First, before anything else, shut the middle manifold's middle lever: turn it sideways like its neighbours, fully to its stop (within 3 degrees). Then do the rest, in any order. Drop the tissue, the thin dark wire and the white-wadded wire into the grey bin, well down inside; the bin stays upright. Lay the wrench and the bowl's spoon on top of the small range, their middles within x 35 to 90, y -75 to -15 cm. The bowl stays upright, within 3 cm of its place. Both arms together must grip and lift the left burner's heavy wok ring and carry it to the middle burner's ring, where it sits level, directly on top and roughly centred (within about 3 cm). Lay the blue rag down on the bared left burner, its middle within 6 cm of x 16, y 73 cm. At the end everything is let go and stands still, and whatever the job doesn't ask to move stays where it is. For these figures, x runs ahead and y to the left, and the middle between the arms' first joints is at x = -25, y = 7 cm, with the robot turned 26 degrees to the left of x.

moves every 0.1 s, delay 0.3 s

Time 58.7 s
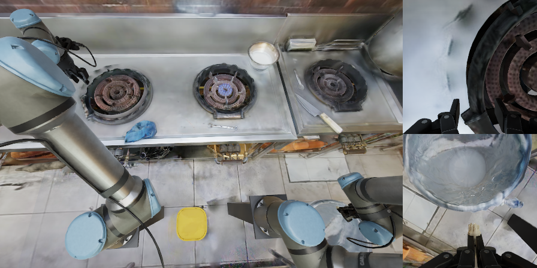C568 R679723236500600500417500445005 L355678391500600500598500483050

R533540449500495500494
R531539451500495501494
R523530461500495501494
R518523471500497500494
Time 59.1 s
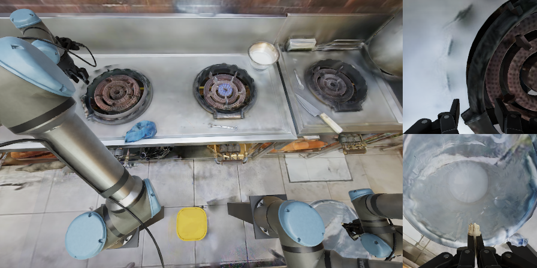C568 R690736219500600500421500439005 L355678391500600500598500483050

R508511486
R504506494
R500500500
hold
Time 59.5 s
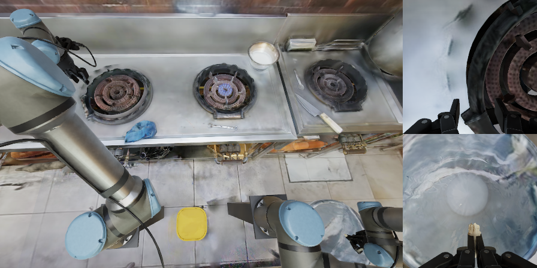C568 R700749203500600500424500435005 L355678391500600500598500483050

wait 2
R500500500500499500524
R500499500500499500525
R500499500500500500524
R500499500500500500512
